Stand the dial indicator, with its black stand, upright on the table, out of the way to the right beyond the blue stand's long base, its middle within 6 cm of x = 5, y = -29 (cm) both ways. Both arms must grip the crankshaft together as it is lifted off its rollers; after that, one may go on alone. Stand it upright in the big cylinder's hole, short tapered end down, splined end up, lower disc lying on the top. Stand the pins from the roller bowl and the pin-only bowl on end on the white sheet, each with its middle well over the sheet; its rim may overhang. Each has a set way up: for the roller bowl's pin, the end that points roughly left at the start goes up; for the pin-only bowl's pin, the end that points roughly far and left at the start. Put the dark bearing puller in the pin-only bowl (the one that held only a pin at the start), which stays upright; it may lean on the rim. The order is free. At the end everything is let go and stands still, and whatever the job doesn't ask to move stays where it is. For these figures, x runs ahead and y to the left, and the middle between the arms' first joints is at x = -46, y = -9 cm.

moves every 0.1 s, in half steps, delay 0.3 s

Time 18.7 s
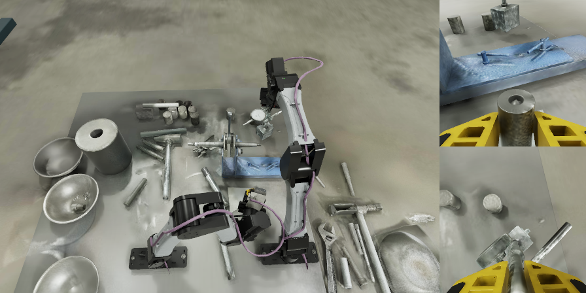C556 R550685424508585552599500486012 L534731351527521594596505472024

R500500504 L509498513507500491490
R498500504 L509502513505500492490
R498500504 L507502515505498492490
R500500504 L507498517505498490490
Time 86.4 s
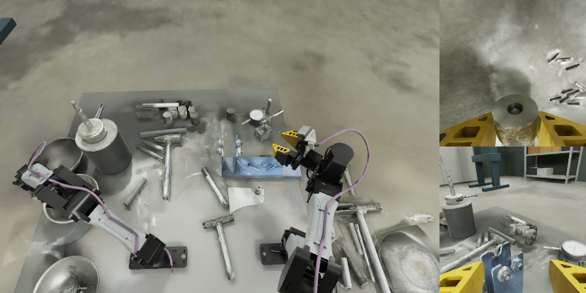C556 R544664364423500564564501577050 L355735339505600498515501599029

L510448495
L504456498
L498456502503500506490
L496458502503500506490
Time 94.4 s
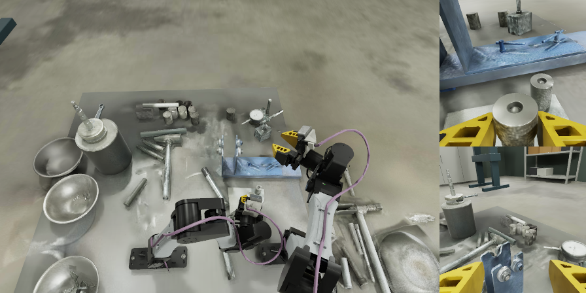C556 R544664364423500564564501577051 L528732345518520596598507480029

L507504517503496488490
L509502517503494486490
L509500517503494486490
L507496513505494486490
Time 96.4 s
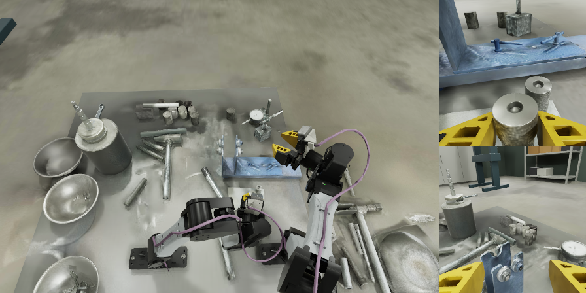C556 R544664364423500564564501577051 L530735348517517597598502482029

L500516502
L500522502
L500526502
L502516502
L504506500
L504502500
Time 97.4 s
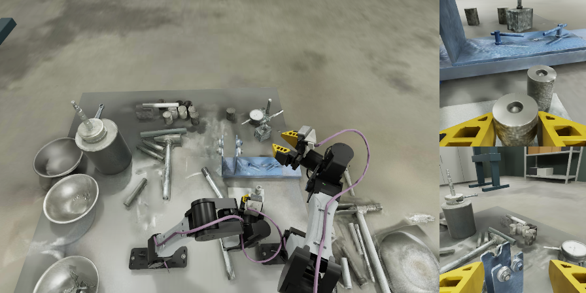C556 R544664364423500564564501577051 L530738348517517597598503483029

L500506500498502504506
L498508500498502506505
L498508500498502506500
L495488486498502506500
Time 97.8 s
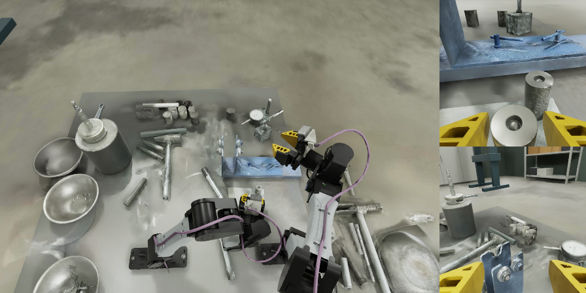C556 R544664364423500564564501577051 L531737348517516597598499483045

L494466471498502506500
L490448455
L489436441
L482444452489502507500
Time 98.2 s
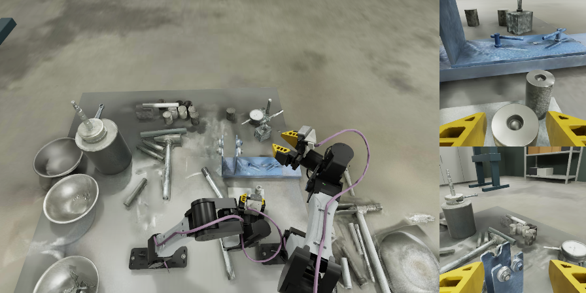C556 R544664364423500564564501577051 L530737348517517597599501483045

L475458468477502514500
L470462479468502517500
L473466482460506517500
L474474480456508520500
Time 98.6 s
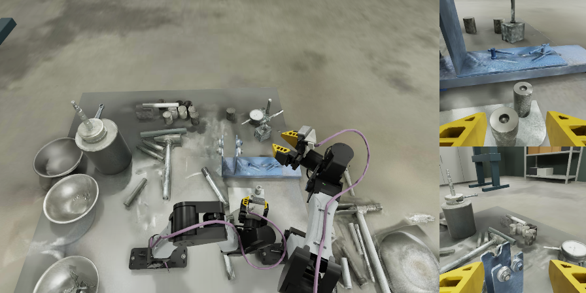C556 R544664364423500564564501577051 L530725340519519596598498481045

L470482479454510524500
L471498484466508521500
L473512486476506518500
L477520488485504515500
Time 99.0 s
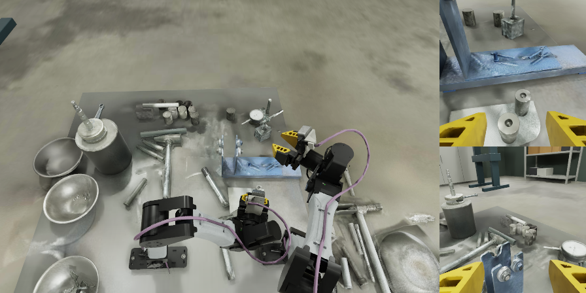C556 R544664364423500564564501577051 L530716338521535591598496479045

L485516491489502511500
L491506493494502505500
L494502496
L498496496
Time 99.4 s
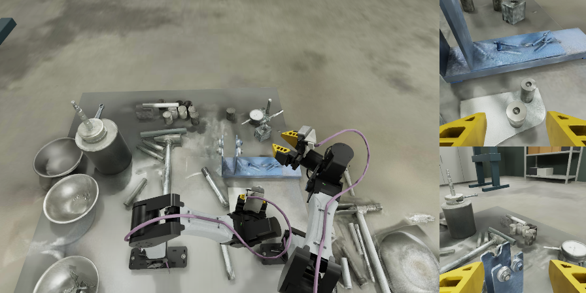C556 R544664364423500564564501577051 L527717337520544588597501478045

L498494498
L500492498
L502494500
L502496500
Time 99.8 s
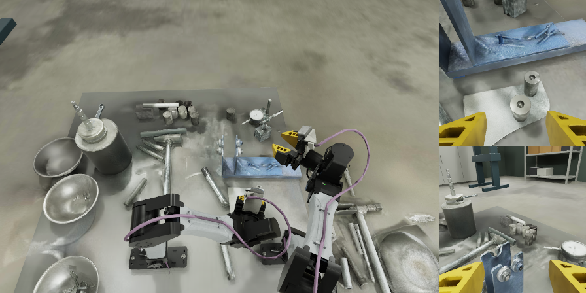C556 R544664364423500564564501577051 L526718337519546586597503477045

hold
hold
hold
hold
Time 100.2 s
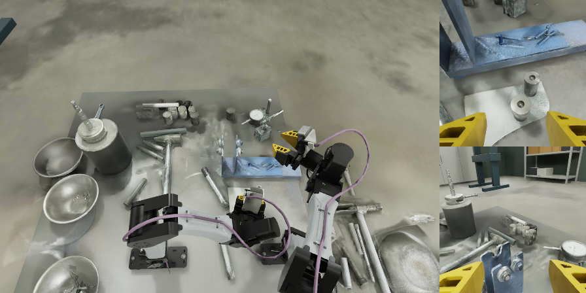C556 R544664364423500564564501577051 L526717337520546586597502477045

hold
hold
hold
hold
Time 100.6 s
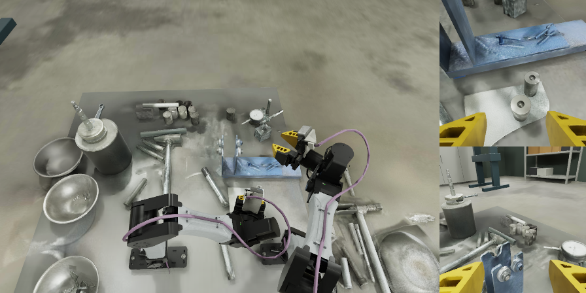C556 R544664364423500564564501577051 L526717337520546586597502477045

hold
hold
hold
hold
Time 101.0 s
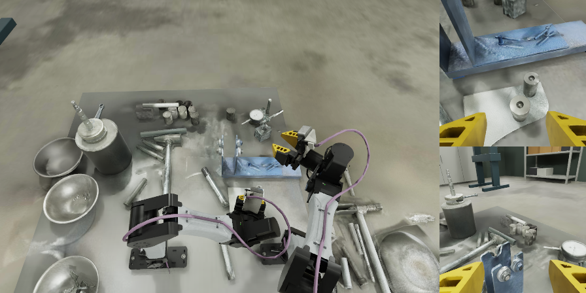C556 R544664364423500564564501577051 L526717337520546586597502477045

done
